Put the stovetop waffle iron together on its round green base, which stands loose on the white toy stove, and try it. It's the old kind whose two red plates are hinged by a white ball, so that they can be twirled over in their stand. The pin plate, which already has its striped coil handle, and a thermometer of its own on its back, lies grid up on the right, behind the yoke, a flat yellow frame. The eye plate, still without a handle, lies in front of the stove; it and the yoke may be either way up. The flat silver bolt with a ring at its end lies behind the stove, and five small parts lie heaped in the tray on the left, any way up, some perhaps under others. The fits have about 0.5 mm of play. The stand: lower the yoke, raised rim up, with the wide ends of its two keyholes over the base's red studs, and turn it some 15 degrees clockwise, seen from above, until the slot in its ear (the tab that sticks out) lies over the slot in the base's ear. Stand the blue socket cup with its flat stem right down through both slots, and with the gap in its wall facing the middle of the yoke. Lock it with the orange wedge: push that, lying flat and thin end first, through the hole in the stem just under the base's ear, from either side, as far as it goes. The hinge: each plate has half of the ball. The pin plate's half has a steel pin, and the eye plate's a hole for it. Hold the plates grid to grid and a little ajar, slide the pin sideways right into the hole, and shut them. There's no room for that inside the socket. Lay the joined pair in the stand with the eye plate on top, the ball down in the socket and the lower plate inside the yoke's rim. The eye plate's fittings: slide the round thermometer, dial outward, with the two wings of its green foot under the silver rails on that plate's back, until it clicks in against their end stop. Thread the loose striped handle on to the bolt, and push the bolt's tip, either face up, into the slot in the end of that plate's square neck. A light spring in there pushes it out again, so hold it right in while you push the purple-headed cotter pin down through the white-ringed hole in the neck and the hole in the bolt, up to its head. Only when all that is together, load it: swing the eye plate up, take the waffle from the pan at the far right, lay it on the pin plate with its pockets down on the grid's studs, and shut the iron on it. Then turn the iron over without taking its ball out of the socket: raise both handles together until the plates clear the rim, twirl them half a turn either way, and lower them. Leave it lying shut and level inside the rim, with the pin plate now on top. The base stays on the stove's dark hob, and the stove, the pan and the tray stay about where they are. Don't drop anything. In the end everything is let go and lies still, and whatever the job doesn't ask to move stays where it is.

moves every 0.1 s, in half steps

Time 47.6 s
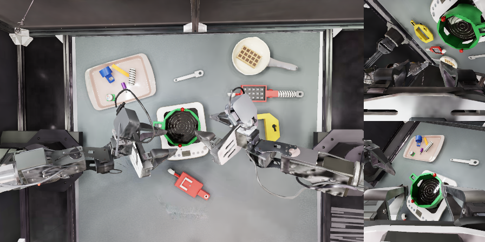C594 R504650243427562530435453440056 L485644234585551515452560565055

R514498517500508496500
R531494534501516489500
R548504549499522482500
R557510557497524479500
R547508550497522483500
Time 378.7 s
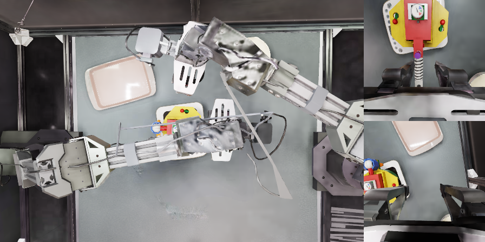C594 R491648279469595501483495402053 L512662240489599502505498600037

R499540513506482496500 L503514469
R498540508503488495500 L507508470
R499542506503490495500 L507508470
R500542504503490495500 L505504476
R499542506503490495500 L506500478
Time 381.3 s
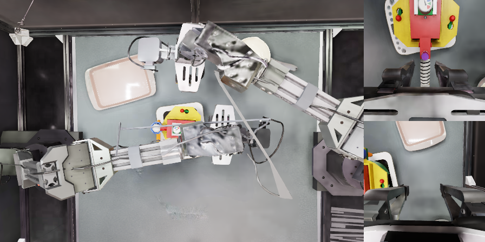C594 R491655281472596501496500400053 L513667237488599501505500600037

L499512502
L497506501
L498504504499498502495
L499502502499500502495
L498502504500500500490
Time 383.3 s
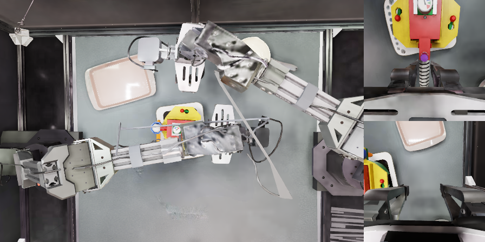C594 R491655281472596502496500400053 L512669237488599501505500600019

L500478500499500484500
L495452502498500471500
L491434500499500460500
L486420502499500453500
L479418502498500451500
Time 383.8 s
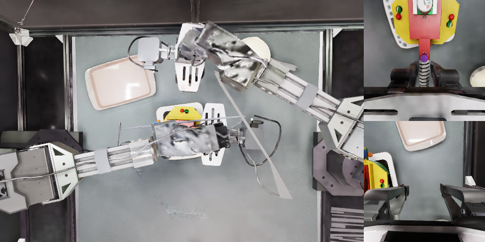C594 R491655281472596502496500400053 L511660237512599499505500600019

L472424503498498451500
L469428501498498451500
L464432501498500451500
L460436501498500453500
L455442501498500453500
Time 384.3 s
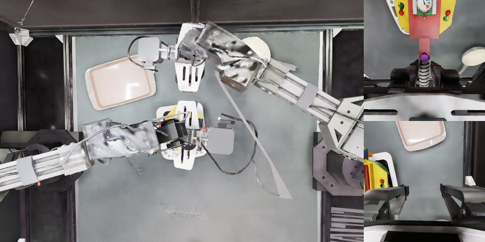C594 R491655281472596502496500400053 L505645238548588498506500600019

L454444503498498453500
L449454501497498454500
L446456503495496454500
L442462502495496454500
L441468504495496454500
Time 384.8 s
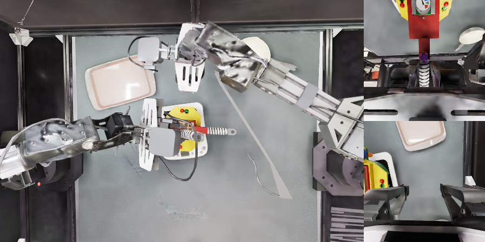C594 R491655281472596502496500400053 L493633238576565496508498600019

L443476504493494457500
L443484504492494461500
R497480483 L443490504489494462500
R493460464501502503500 L443494504489494462500
R488456440 L447500504487494465500
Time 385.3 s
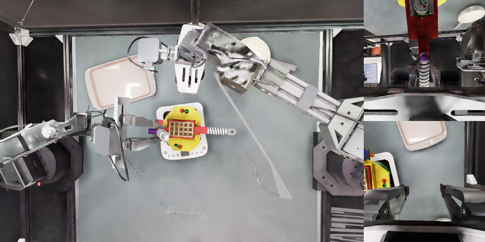C594 R491654279472596501494500400053 L481628239593537496506495600019

R483456417 L453504502486496469500
R485470407 L455506501487498470500
R492480432 L471506500490498480500
R496486437 L472510498491500481500
R499494431 L466512497492502479500
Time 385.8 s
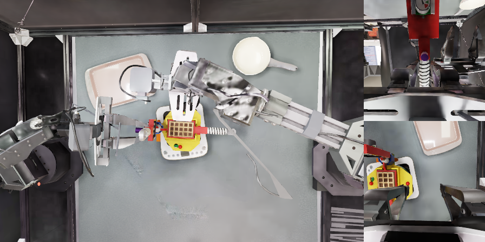C594 R488650264471596502494500400053 L473626239598518496505497600019

R497496417 L458514500492500474500
R497494430 L469512501491500481500
R501504432 L470512499492500479500
R506512430 L466518497493500477500
R506518421500498500500 L458522500492500474500
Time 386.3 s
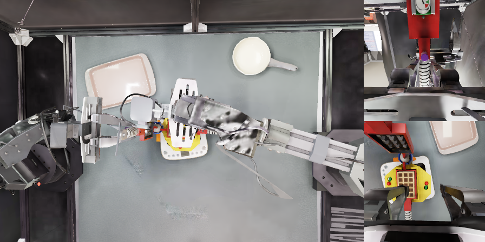C594 R488652249471596502494500400053 L465626239600499495505497600019

R503512435 L471520502491500481500
R504522453 L468522503492500479500
R507534470 L465526499491500476500
R508538473 L462524502491500476500
R505530474501498498500 L469522501491500482500
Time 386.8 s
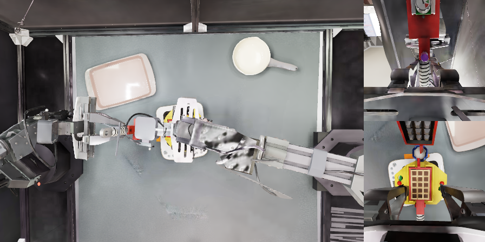C594 R488659241471596501496500400053 L458628240598481495505497600019

R504522482 L480516500492500490500
R505522489 L491514496493500497500
R505524494 L496514494
R504526495 L497514497
R503524495 L497514497
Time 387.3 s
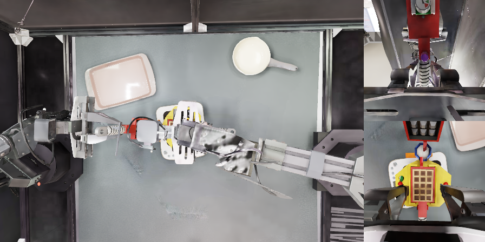C594 R488662240471596501496500400053 L457629240597477495505498600019

R503526493 L497512497
R504530495 L497510497
R505528494 L500506496
R505522494 L499506497
R505518494
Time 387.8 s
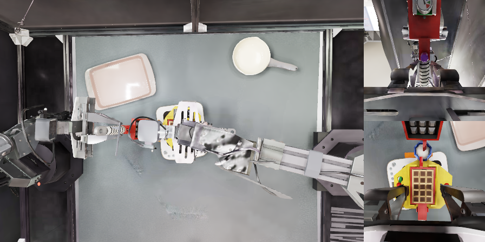C594 R488664240470595502496500400053 L456630240597477496504500600019

R505518494
R505514494
R505512494
R502506496
R500504496
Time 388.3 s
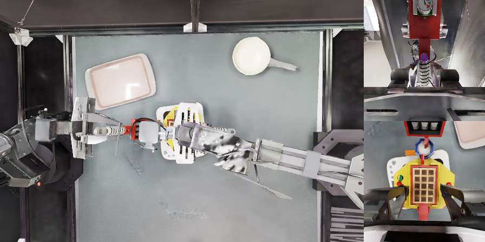C594 R489666239472596501497500400053 L456630240597477496505500600019

hold
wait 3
R500506500
R500512500499502502500
R500514500
R498512499
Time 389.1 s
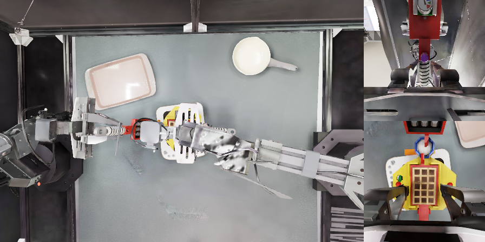C594 R489668239471596501496500400053 L456630240597477495505500600019

R500512500
R500508500
hold
hold
hold
R500500500498502499495
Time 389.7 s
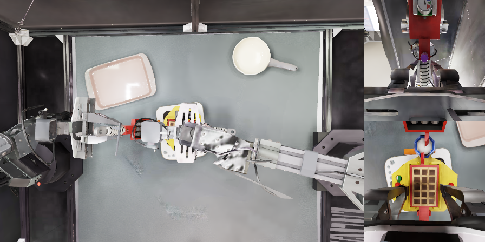C594 R489669239471596501496500400053 L456630240597477495505500600019

R499500502500502500495
R499498502500500500490
R499498502500500500490
R497496501500500500490
R499498502500500500490
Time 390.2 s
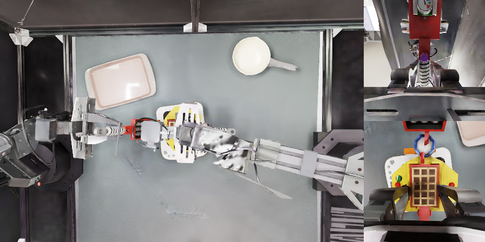C594 R489669239472596501495500400043 L456630240597477495505500600019

R499498502500500500495
R499500502500500500495
R499498502500500500495
R499498502500500500505
hold
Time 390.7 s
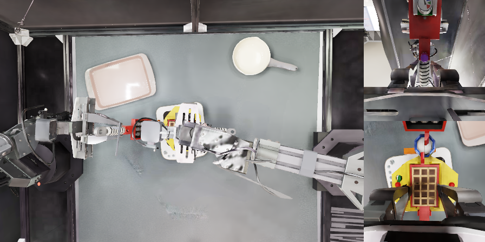C594 R489669239472596501495500400043 L456630240597478495505500600019

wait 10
R500488500
R500478500
R502454501506500496500
R504436502514500493500
R504418500519500491500
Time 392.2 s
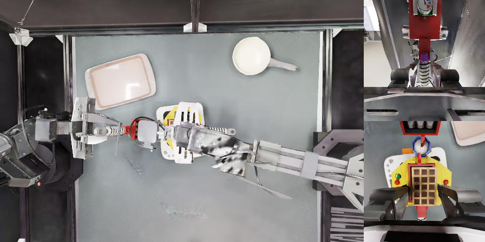C594 R490663240476597505495504400043 L456630240597478495505500600019

R503408495519498491500
R501430494513498495500
R500460496507498499500
R501480498
R501486498
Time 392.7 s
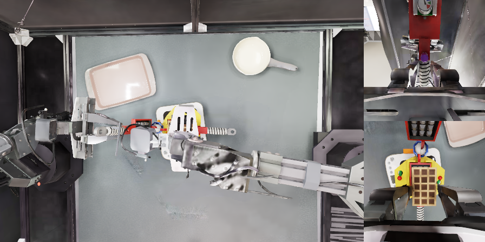C594 R490654240480597511496511401043 L456630240597478495505500600019

R499486497
R499488497
R499490497
R500490496
R499490497
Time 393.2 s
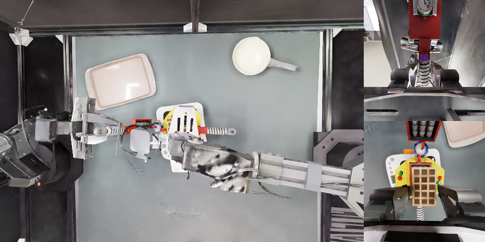C594 R490654240480597512496511401043 L456630240597478495505500600019

R500494500
hold
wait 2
R500516500
R502532501
R503538499
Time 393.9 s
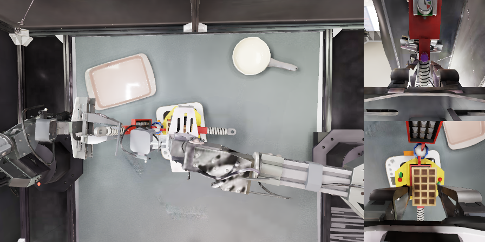C594 R489655240478597512496512401043 L456630240597478495505500600019

R505540498
R504536500
R507536499
R507538499
R507538499
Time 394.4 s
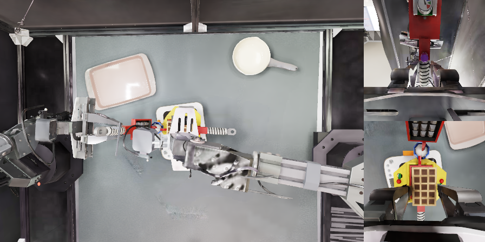C594 R489658240477596512496512401043 L456630240597478495505500600019

R507540499
R506538501
R509536500
R509532500498502495500
R509530500498500495500
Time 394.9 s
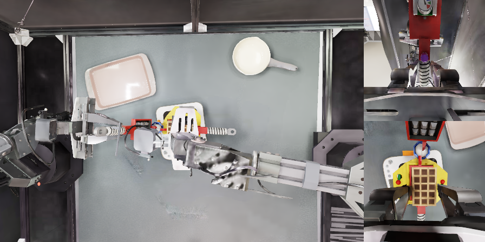C594 R489660240476596513496512401043 L456630240597478495505500600019

R507528499499500493500
R509526500499500493500
R506524501499500493500
R506520501
R504516500
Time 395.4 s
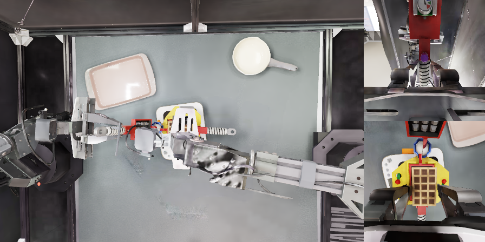C594 R489662239478597512496512401043 L456630240597478495505500600019

R504510502
R504504502
hold
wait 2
R501508503
R501514503
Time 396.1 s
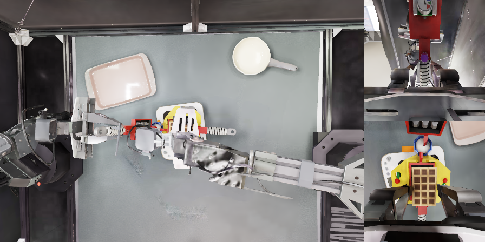C594 R490664239479597512496511401043 L456630240597478495505500600019

R500516500
R499516502
R498514504
R499512502
R497508501
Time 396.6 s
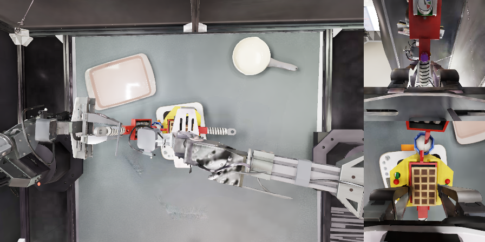C594 R490667239479597512496511401043 L456630240597478495505500600019

R498506499
R496502500
R496504498
R493504497
R493504497
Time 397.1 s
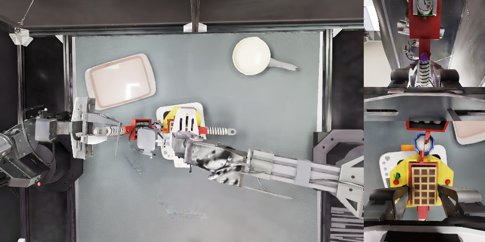C594 R490667239479597512496511401043 L456630240597478495505500600019

R491504496
R490504493
R492502494
R494502495
R494502495
R494502495
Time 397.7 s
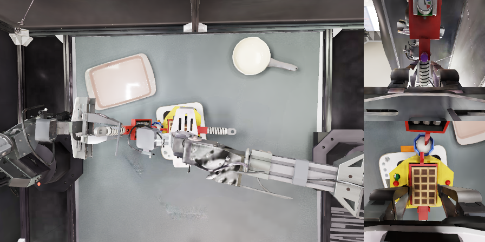C594 R489667239480597512496511401043 L456630240597478495505500600019

R494502493500500500514
R495502496500500500512
R494500495499500502508
R494492495
R495492497
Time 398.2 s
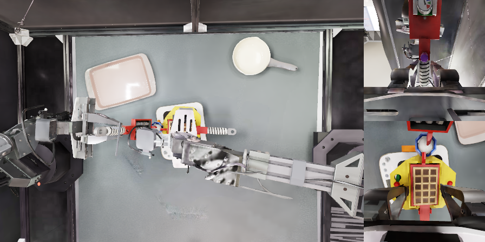C594 R489669239480597512496511401054 L456630240597478495505500600019

R496492500
R497494501
R499496502
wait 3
R499496502
hold
hold
R502500501
R500498504
R507482503499504502500
R513464501499506506500
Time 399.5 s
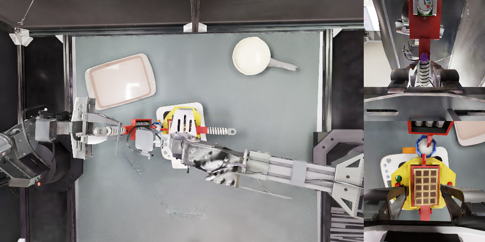C594 R488667238479597512495511401054 L456630240597478495505500600019

R523458497499516517500
R534468494497524525500
R536478493497526530500
R536486493497526531500
R535492496496526533500 L512496499500500509500
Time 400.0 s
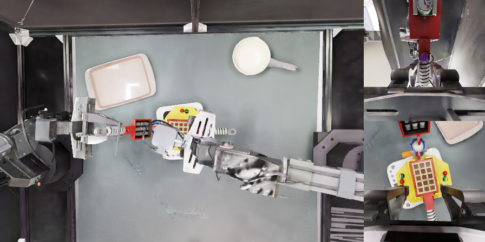C594 R494659237460591515474504404054 L456630240598478496504501600019

R535498496494524532500 L522494499501502516500
R537502502492522532500 L543488498503502528500
R537506506492522532500 L559484496505502537500
R537508510492522532500 L568488492505502546500
R539510516489522533500 L571488493507502547500
